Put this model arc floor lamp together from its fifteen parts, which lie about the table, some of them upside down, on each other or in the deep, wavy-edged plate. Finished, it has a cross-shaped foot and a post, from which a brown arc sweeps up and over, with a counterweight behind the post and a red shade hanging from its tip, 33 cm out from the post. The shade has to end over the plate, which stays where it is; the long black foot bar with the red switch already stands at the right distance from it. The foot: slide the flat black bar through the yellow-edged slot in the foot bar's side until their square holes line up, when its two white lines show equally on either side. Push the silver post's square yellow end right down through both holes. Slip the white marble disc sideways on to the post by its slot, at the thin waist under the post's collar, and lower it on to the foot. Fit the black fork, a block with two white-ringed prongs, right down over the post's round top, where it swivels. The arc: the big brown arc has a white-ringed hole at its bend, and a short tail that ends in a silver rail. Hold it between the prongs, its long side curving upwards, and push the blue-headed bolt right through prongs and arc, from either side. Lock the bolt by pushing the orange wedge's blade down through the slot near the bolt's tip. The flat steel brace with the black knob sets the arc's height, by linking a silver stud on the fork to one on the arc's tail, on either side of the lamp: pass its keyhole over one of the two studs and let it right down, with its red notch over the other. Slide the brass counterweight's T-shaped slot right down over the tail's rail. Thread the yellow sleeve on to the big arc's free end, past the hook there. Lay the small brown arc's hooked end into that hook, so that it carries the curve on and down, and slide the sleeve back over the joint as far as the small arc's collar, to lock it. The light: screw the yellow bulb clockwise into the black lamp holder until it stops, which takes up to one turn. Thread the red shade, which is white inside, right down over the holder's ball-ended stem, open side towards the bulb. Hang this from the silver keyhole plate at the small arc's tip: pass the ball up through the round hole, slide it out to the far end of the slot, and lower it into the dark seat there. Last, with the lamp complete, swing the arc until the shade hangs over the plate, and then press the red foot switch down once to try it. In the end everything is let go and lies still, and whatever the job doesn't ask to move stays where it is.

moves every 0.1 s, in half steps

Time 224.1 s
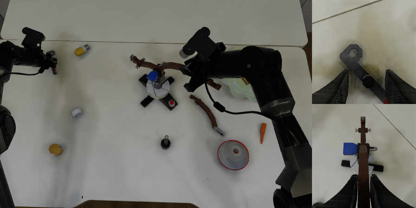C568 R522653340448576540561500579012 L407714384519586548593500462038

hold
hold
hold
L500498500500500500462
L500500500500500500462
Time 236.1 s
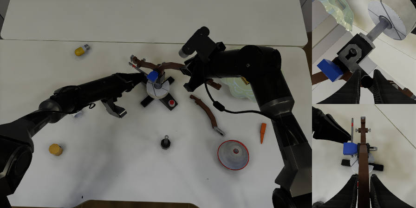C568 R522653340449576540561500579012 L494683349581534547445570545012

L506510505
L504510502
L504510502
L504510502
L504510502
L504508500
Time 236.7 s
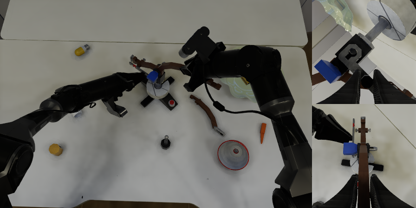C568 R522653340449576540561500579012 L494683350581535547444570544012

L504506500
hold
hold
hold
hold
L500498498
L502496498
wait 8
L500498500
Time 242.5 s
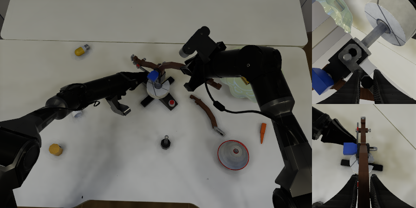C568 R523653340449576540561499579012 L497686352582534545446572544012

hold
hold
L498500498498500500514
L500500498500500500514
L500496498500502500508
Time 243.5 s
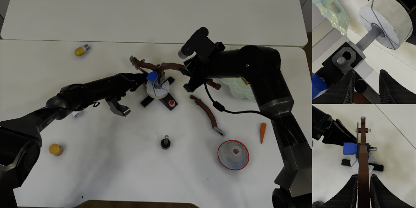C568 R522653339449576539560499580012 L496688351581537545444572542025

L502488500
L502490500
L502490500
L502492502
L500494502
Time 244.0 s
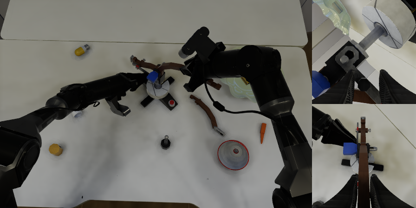C568 R522653339449576539560499580012 L496688351582536545445572543025

hold
hold
hold
hold
R500500500500500500532
R500500500500500500532
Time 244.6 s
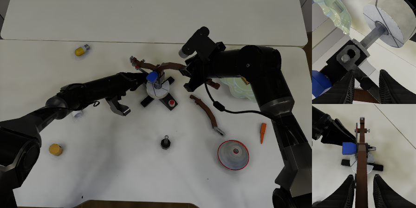C568 R522653340449576540561499579028 L496687351582536545445572543025

R500500500500500500524
R498502498498500500505
hold
hold
hold
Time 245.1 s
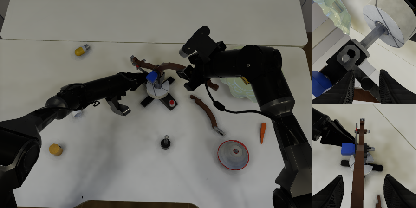C568 R522653340449576540561499579042 L496687351582536545445572543025

hold
R500504498
hold
R500504498
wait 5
R515478489502500500500 L475490490500498500500
R532456475 L448482478500496500500
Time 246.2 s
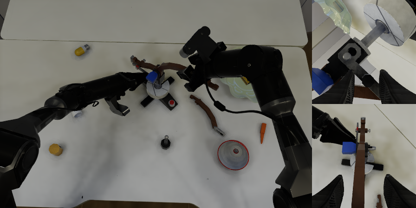C568 R523652339449576540561500579042 L495686351582535546445572543025

R545438466504502500500 L429476470498494500500
R553430461509508491500 L431488490496486500500
R553434459513510485500 L443498509492478501500
R555442457514514481500 L450506522490472501500
R554446453512518481460 L448512529486466501533
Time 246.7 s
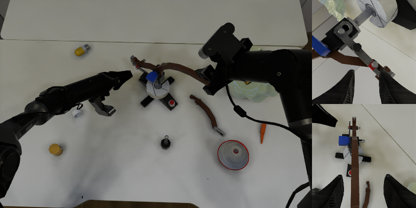C568 R532638333455576547564490576042 L483682350578536552442573537025

R550448450513520483460 L444516531486464501533
R548448448515522483472 L442520531484462499519
R535454439513526491492 L438522527484462499500
R526456433514530497500 L436522526482460500500
R519464440512528501500 L440522521484464499500
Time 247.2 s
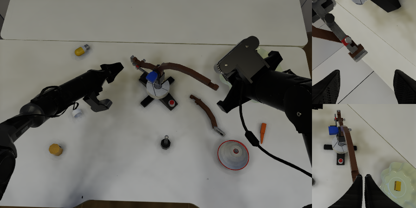C568 R542626319472574561575477562000 L472683357563540567436576515057

R501478444509530511500 L431522518482460500500
R487494443506534520500 L423522515480456498500
R470516450500536528500 L412522510476452498500
R460530459499536532500 L410524506476452498500
R454544474497536534500 L409526498474452496500
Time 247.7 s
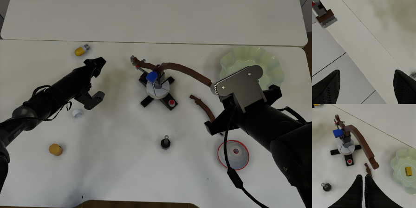C568 R538627308477571567588487545000 L459684360545547576437577490057

R450554484495536535500 L411528490471452494500
R450560498497536530500 L414528481471452494500
R453564510498536528500 L415524473473454492500
R467546513502526518500 L440522477480466496500
R468550527505524512500 L443522471479468494500
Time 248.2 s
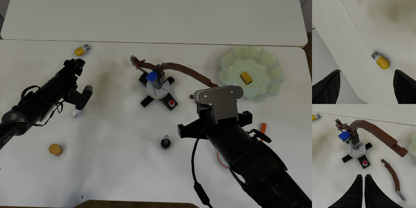C568 R528638305480569570598507521000 L443686358524556579448576461057

R465558539509524507500 L441522463475466492500
R473548534506518505500 L453522468479474494500
R470548543512514503500 L453520462477472492500
R467546555518512500500 L452518454477468490500
R470540551516512501500 L458518455477472490500
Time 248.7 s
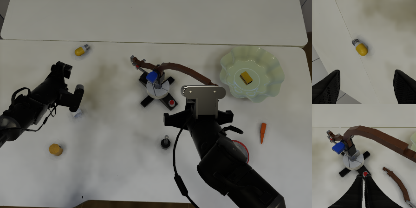C568 R524647313489563577599510506000 L434687353513564576461574445057

R467536557520506496500 L460518451477472488500
R465532563523502492500 L461518445477470486500
R467528561523500492500 L465516447477474486500
R464524567527494490500 L469514438477472484500
R460518572529492487500 L472512430474474482500
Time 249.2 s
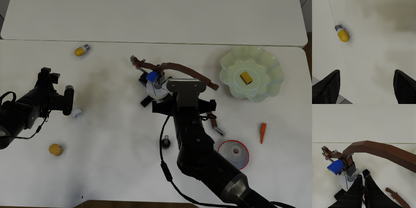C568 R519654326495552585600505503000 L427687344505571570479570431057

R463512563525490490500 L476512436477476484500
R478508542515492493500 L482510427476476478500
R494502527508494497500 L485506415476474474500
R503500516 L490508431480480480500
R507502515 L493510424478480476500
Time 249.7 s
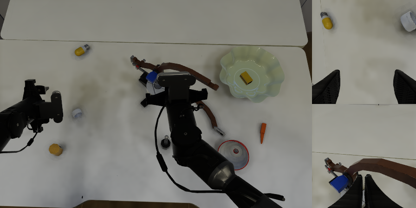C568 R515655334493543590600501508000 L423685331504578562504562422057

R510504517 L495512416477478472500
R505504514 L498514430480484476500
R505504516 L502522432478484474500
R507504515 L500528426475480472500
R507506515 L499542420469476469500
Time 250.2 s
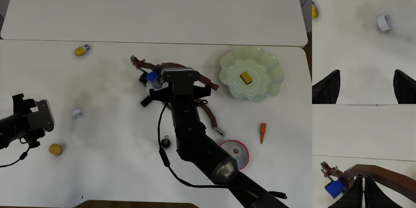C568 R517655337493542590600502507000 L421686318509583555526551418057

R507506513500500496500 L501554422465476467500
R505506512 L504560427463476467500
R503506510 L506564431461476469500
R509508511 L508566435459476469500
R511508515500502496500 L510568435457476468500
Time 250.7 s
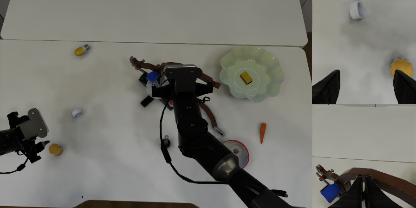C568 R518654339494542590600502506000 L419695307517590540549527417057

R514508519 L514566435457476468500
R514506519500502496500 L518562432457476468500
R514508521 L518544448468484477500
R512506521498502496500 L517528464479492484500
R510508521498502498500 L514516477487498489500
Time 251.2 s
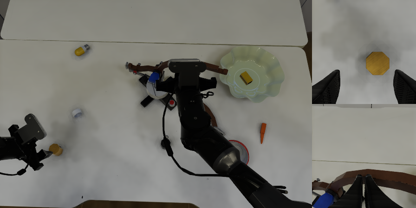C568 R521654342496542591600501503000 L419702300524593527562507422057

R508508521 L514512481489498491500
R506508522500502498500 L514512481489500493500
R506508522 L514512481489500493500
R506508522 L513510485492500495500
R506508522 L507506489496500496500
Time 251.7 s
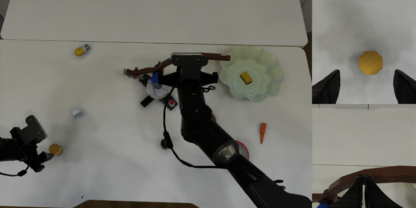C568 R523654346498542591600502501000 L421704298527593524562502422057

R506508524498500496500 L504504496
R502508524
R500508524498500498500
R500508524
R500508524
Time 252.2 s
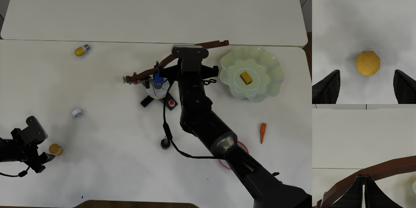C568 R524654351500542591600502500000 L421704297527593523563501422057

R500506524
R498506522
R496508522500500498500
R494508523
R494508525
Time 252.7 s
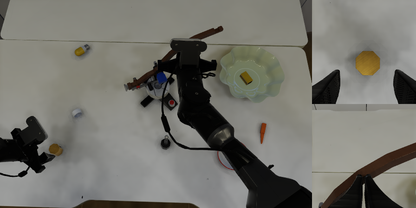C568 R523654355500542591600502499000 L421704297527593523563501422057

R496508522
R496508522
R496506522
R494506523
R494508521
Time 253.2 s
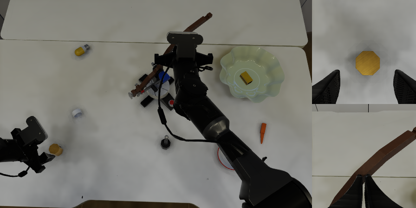C568 R521654360499542591600503500000 L421704297527593523563501422057

R492508521
R492508519498498496500
R492508519
R489508517
R487508517500498496500
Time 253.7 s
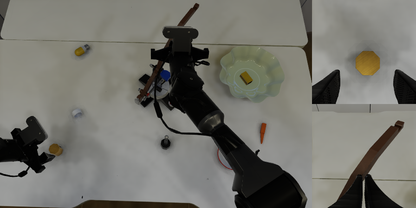C568 R519654363498542591600502501000 L421704297527593523563501422057

R485508515
R483508514
R481508514498496496500
R481508512
R485508507
